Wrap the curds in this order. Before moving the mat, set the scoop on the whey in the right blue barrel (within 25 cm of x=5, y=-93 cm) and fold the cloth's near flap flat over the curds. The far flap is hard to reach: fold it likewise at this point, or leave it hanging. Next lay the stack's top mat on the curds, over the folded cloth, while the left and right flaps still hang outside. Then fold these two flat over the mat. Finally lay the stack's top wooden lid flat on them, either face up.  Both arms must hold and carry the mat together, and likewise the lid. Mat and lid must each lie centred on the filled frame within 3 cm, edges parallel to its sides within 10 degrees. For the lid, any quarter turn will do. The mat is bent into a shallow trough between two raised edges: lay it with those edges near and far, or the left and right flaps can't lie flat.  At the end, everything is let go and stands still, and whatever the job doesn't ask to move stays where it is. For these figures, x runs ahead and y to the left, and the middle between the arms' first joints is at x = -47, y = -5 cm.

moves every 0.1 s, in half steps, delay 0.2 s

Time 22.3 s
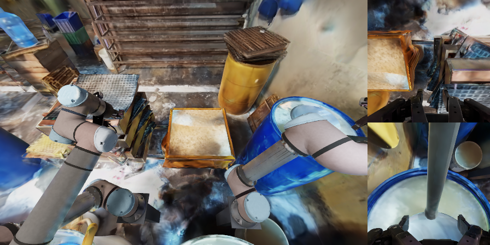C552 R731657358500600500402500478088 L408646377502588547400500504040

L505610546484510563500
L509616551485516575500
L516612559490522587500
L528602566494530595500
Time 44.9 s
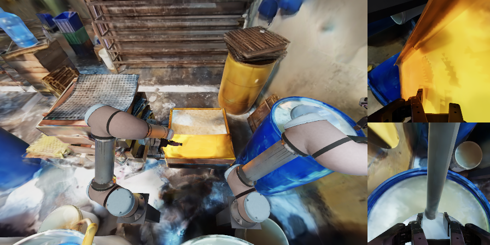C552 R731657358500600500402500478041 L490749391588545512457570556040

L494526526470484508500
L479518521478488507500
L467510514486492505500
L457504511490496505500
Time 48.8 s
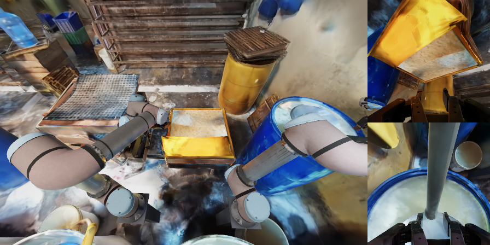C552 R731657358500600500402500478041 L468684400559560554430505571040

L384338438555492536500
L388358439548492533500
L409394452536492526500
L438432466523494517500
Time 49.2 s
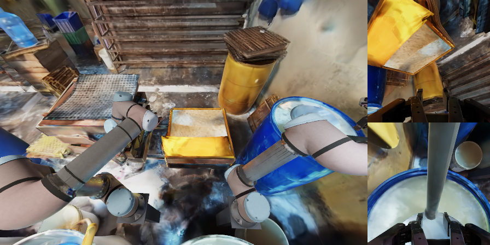C552 R731657358500600500402500478041 L456663394548553570429477567040

L463462480513496509500
L479482489506498506500
L490494495
L494498498
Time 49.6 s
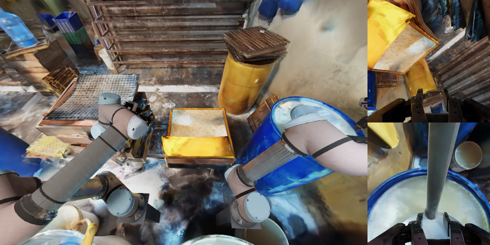C552 R731657358500600500402500478041 L447652389542548577430463561040

L498500498
hold
hold
hold
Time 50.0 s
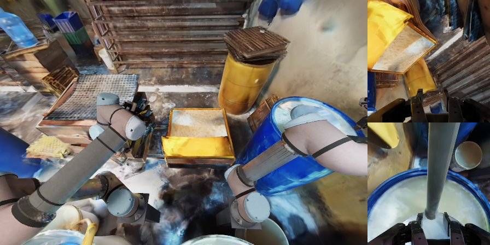C552 R731657358500600500402500478041 L446651388542548577430462561040

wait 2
L494500504502500500500
L475498514504496504500
L444494528507492512500
L405490542511486519500
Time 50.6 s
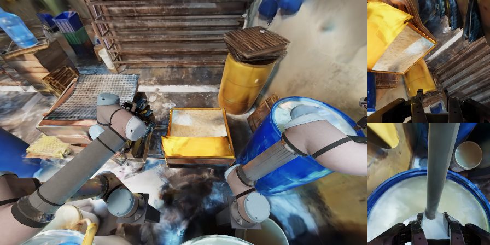C552 R731657358500600500402500478041 L446652388541548578430462561040

L363484553514482527500
L320478562516476535500
L280474561519472543500
L241472553517468549500
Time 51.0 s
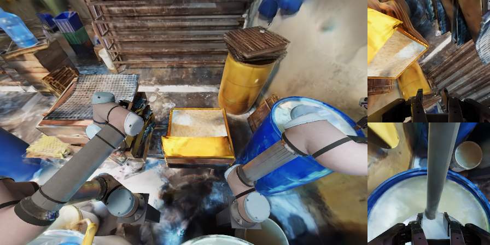C552 R731657358500600500402500478041 L435651393534547581430454555040

L292478538513474539500
L269476523511472545500
L248476507509470549500
L296480499507476540500
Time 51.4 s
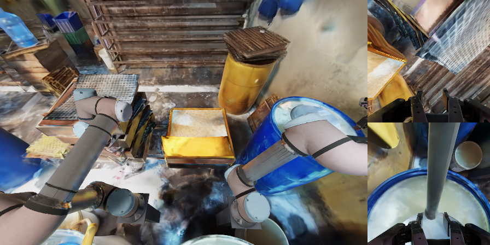C552 R731657358500600500402500478041 L408648400515546588434439543040

L264480483505472546500
L245478463501470548500
L293482466501476540500
L272482445497472542500
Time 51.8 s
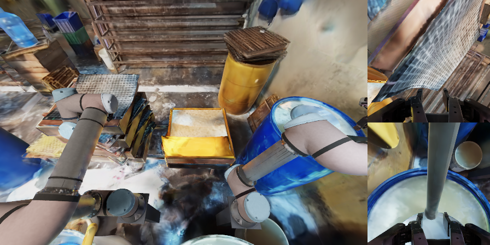C552 R731657358500600500402500478041 L381646400496544590442426534040

L265482425493472545500
L253480406491470547500
L306484421492476537500
L318486412490478535500
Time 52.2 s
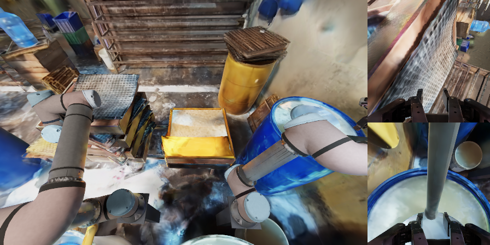C552 R731657358500600500402500478041 L353644394478543588453416529040

L338488412490480533500
L356488415490482529500
L387490429493486522500
L425492451495490514500
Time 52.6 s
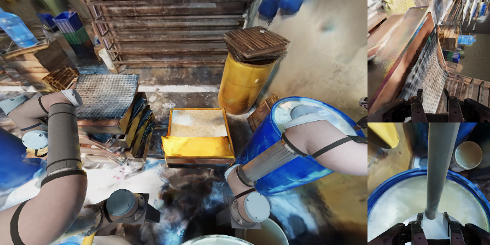C552 R731657358500600500402500478041 L330642383462542583464411528040

L456494471497494508500
L477496485
L488498495
L494498496
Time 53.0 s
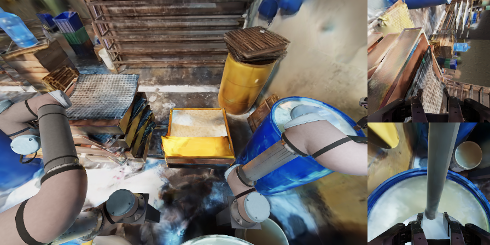C552 R731657358500600500402500478041 L319641376455541580469409529040

L496498498
hold
hold
hold
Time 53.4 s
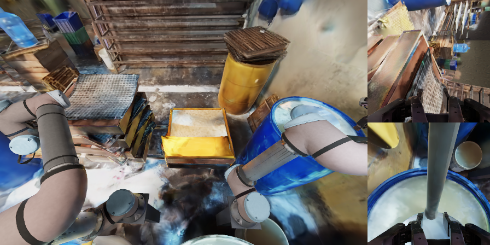C552 R731657358500600500402500478041 L318641376455541579470409529040

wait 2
R496500504
R487500521500502498500
R473498544500504496500
R453496575501508492500
R431492605503510490500
R407492634505514486500
R380490658507516484500
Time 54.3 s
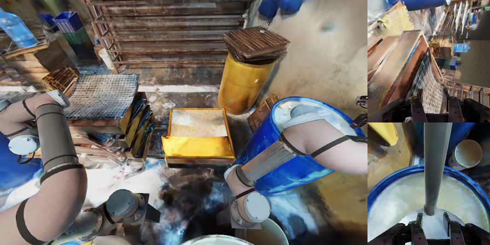C552 R728657363501600500402501480041 L318641376455541579470409529040

R354490680509520483500
R326488694511522481500
R360490652509518485500
R338490655513518485500
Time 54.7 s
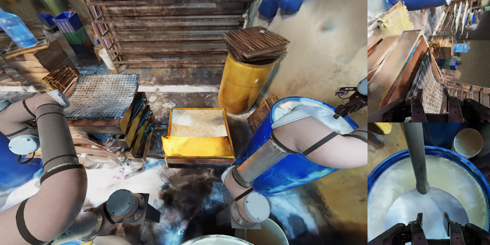C552 R715656381507600502401508486041 L318641376455541579470409529040

R314488657517520485500
R275488669523524486500
R314488634519518489500
R288488634523520490500
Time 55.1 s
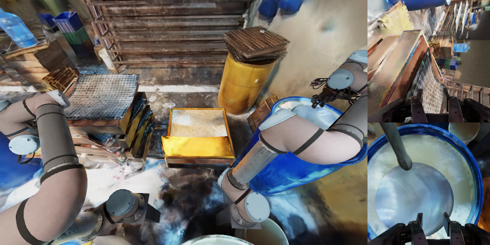C552 R695655401514599506401514495041 L318641376455541579469409529040

R264488628526522492500
R308490599522518495500
R278490599526520496500
R254488592530520498500
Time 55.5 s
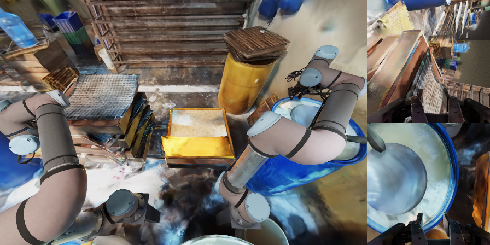C552 R670654418519597514402519505041 L318641376455541579470409529040

R298490569524516498500
R270490565528518500500
R251490554530520504500
R300492539524516504500
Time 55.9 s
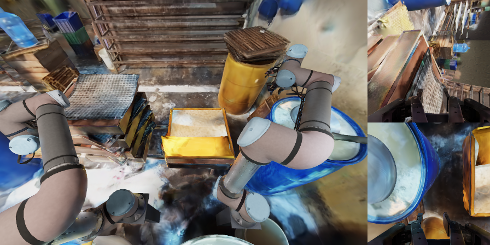C552 R643653429522595523403519515041 L318641376455541579470409529040

R278490531529516508500
R267490519531516510500
R246490509533518514500
R298492501527514512500
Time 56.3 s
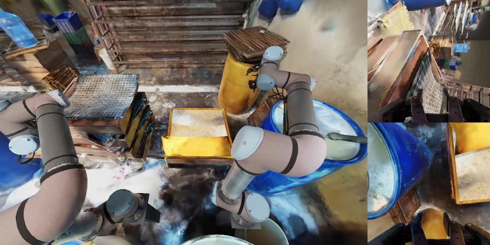C552 R617652435522592532404515524041 L318641376455541579470409529040

R299492491525514514500
R306492481525512516500
R306492475525512518500
R316492468523510519500
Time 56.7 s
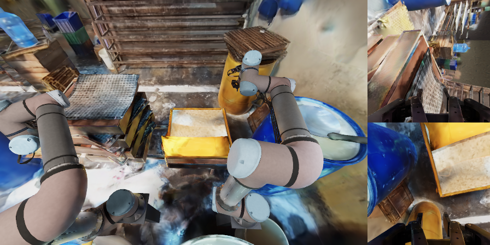C552 R590651436520589541405506532041 L318641376455541579470409529040

R337494467521510517500
R368496469517508515500
R404496474511506511500
R439498482507504508500
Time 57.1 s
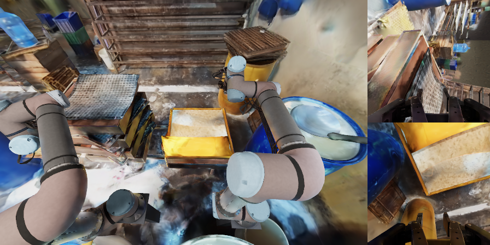C552 R568650433516586549407496536041 L318641376455541579470409529040

R463498488504502504500
R482498493
R490498497
R496498498
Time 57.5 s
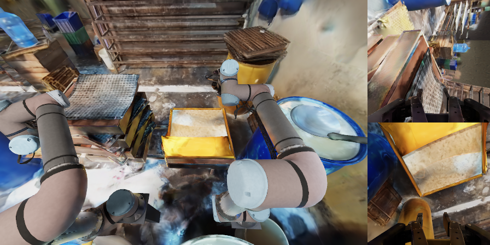C552 R559650430514584552408491538041 L318641376455541579470409529040

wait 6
R492502505500500502500
R473504514504502506500
R442506530511502513500
R401512547518504523500
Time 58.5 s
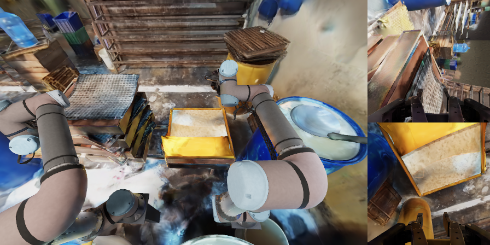C552 R558650430514584552408491538041 L318641376455541579470409529040

R358516559524506532500
R312520567531506542500
R268524565534506554500
R229526556534504564500
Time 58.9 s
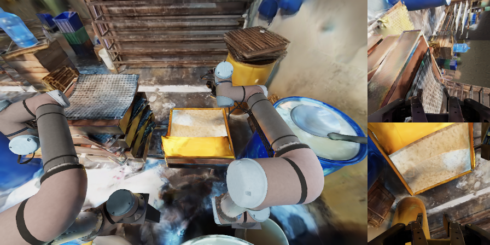C552 R548650435508581558410481539041 L318641376455541579470409529040

R280522539526502552500
R257522522524500559500
R234524502522498567500
R283520494516498555500
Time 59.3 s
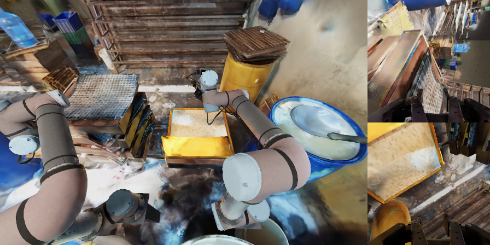C552 R520653442492572569418456536041 L318641376455541579470409529040

R252522474514494565500
R228524446511490573500
R278520450508492560500
R254524424504488568500
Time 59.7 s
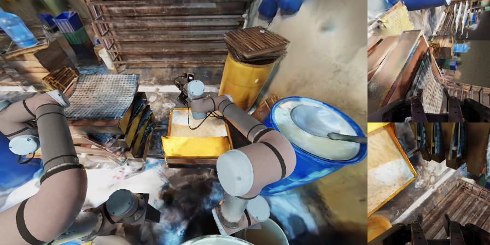C552 R491655442474562574432434531041 L318641376455541579470409529040

R241526395501484572500
R294522409500486558500
R280524382494482565500
R280524358490478567500
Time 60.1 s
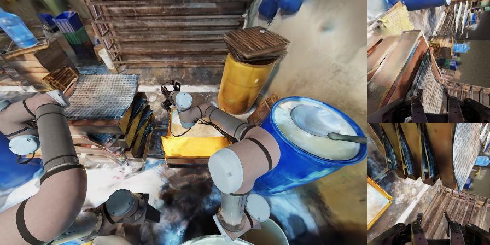C552 R461657434455549574452416526041 L318641376455541579470409529040

R326520383491482553500
R325522363488478555500
R332524351485476553500
R337526340483474553500
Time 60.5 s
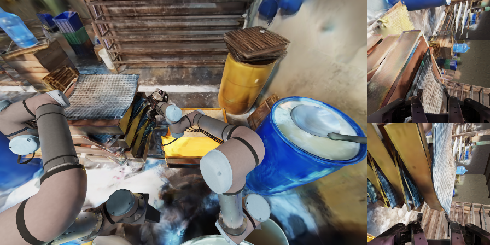C552 R436659419438537569473407525041 L318641376455541579470409529040

R351524341483474551500
R379522360485478543500
R413518392488482531500
R445514427491488521500
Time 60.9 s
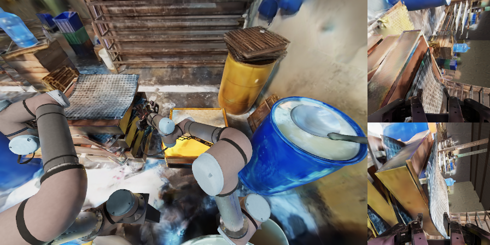C552 R417661401425525561492405529041 L318641376455541579470409529040

R469510458495494510500
R483508479496496506500
R491508491
R496506496
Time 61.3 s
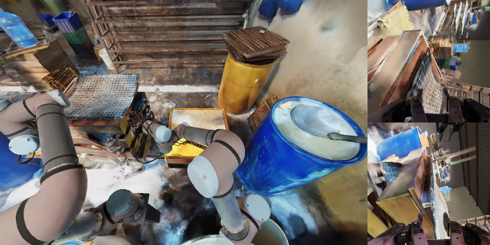C552 R409662391419519555500405532041 L318641376455541579470409529040

R496506498
R498506498
R498504500
hold
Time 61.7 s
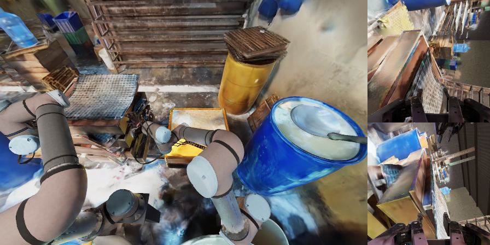C552 R408663390418518555501406533041 L318641376455541579470409529040

hold
hold
hold
hold
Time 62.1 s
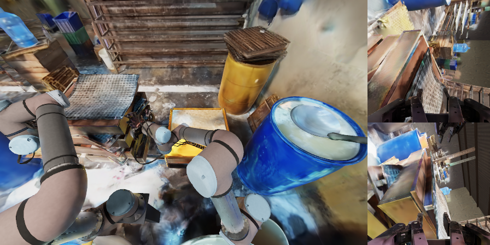C552 R408663390418519554501406533041 L318641376455541579470409529040

R502496502 L502512500500504504500
R502496502 L504524500501510510500
R502494502 L506536500501514514500
R504492502 L508542497501518516500
R504492504 L510546497501518516500
R504492502 L508536497501514514500
R502492504 L506538500501516514500
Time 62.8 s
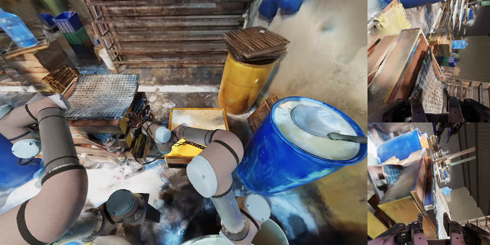C552 R408663390418519554500406533041 L319645376457538582476408530040

R500492504 L506538502501516514500
R500492504 L504542506499518516500
R498492504 L505546508499520518500
R498494504 L503544508499518516500
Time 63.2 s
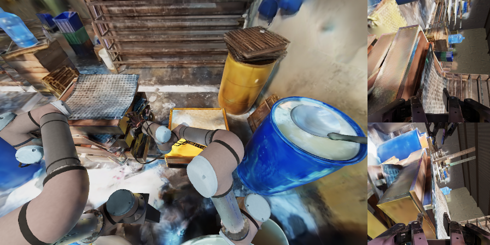C552 R408663390418519555500406533041 L319649376460536585483407531040

R494494504 L499540514499516514500
R490496505 L495536520501514512500
R488498505 L494534528501510510500
R484502507 L492532533501510508500
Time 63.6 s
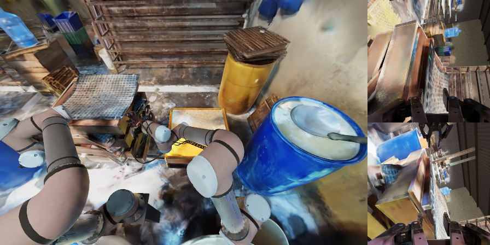C552 R408662391418519555501406533041 L320654377464533587492406533040

R482502505 L490532535501508508500
R482502505 L490532537499508508500
R482502505 L490530535498508506500
R486502503 L494524528498506504500
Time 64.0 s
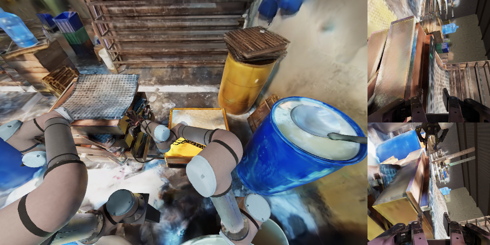C552 R406661392418519555501406533041 L319658381467532589497405532040

R482504505 L494518526
R480504505 L494510528
R476504506 L492508529
R476504506 L492506529
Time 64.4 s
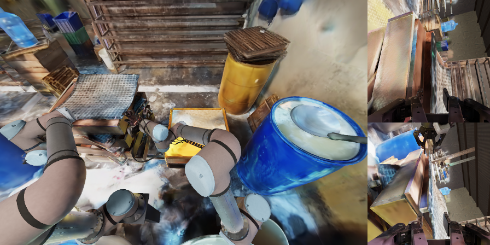C552 R404661392418519555501406533041 L318661384468532589500406533040

R476504506 L492504527
R478504505 L492504525
R480504505 L491504523
R482504505 L493504520
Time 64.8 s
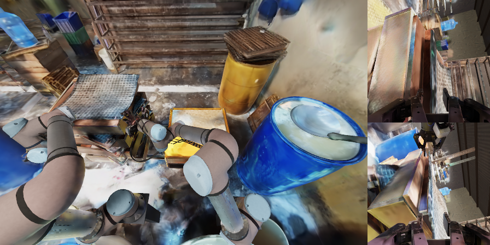C552 R401661393418519555501406533041 L317661388469532590500406533040

R482504503 L493504518
R484504503 L493502516
R486504503 L493502516
R488504503 L495502514
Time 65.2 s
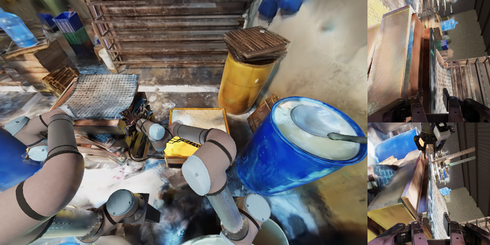C552 R399662394418519555501406533041 L316662390469532590500406533040

R488504503 L495502512
R490504503 L497502512
R490504501 L497502510
R490504501 L497502510
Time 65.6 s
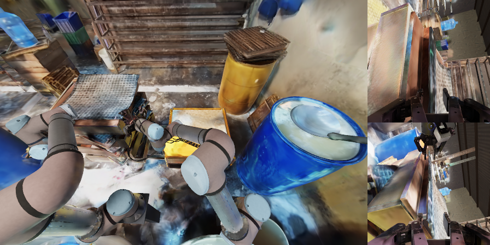C552 R398662394418519555501406533041 L315662392469532590500406533040

R492504501 L497502508
R492504501 L497502508
R492504501 L497502508
R492504501 L497502508
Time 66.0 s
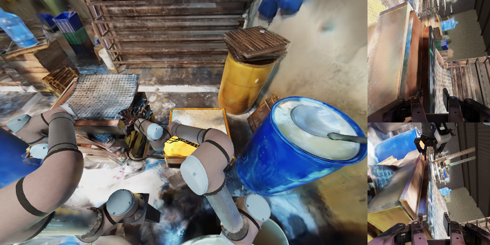C552 R397662394418519555501406533041 L315662393469532590500406533040

R492504501 L497502508
R492504503 L497502508
R492504503 L497502508
R492504503 L497502508
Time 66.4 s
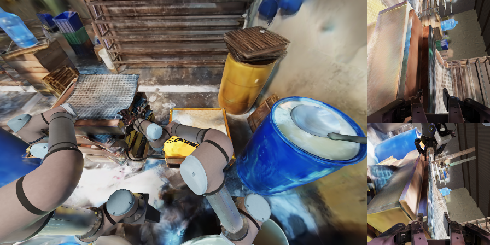C552 R396662395418519555501406533041 L315662394469532590500406533040

R494504500 L497500508
R496504500 L496500506
R496504500 L498500504
R498504500
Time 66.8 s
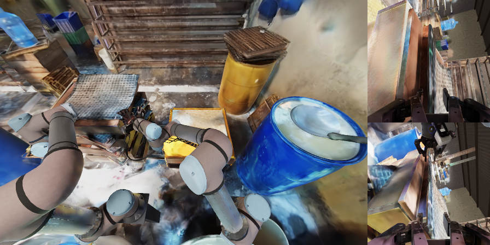C552 R395662395418519555501406533041 L315662395469531590500406533040

hold
hold
R500500498500502498460 L498500500500500500460
R500500498500502500460 L500500500500500500460
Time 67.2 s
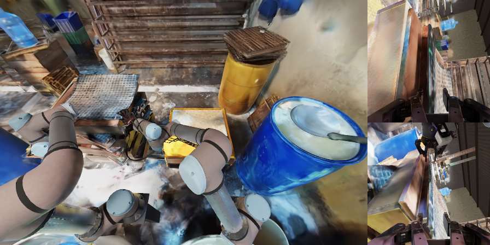C552 R395662395418519555501406533041 L314662395469531590500406533040

R500500500500500500460 L500500500500500500460
hold
R500498500500500500473 L500500500500500500473
R500500500500500500483 L500500500502500500485
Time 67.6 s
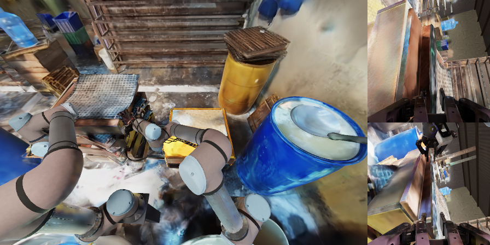C552 R395663395419519555501406533023 L314663395469532590500406533021

R500500500500500500483 L500500500502500500485
R500500500500500500483 L500500500500500500485
hold
hold
hold
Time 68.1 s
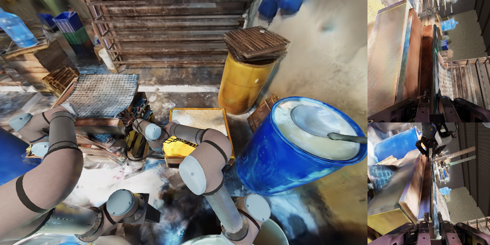C552 R395662395419519555501406533018 L314663395469531590500406533015

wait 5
R500488500506500500490 L500488500508500499490
R500476500512500499490 L500476500514500501490
R500464500518500499490 L500464500520500501490
R500454500522500499490 L500456498524500500490
R500450498524500498490 L500452498524500500490
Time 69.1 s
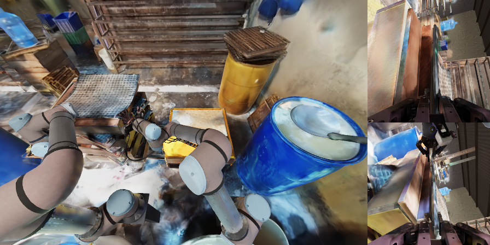C552 R395661395419518555500405531017 L314662395469530590500405531014

R500454498522500501485 L500456498522500499487
R504454498524500500487 L504456498524500498488
R506452496526500500488 L506456498526500498490
R510452495528500500490 L510454497530500500490
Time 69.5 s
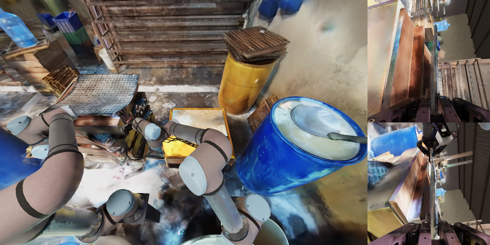C552 R395656395419513557500403522012 L314656395469521593500402522010

R512450495530500500491 L512452495532500500491
R510456495526500500492 L510458495526500500492
R520462497522498501493 L520468497520500501492
R528468500516498501493 L530476496514498499492
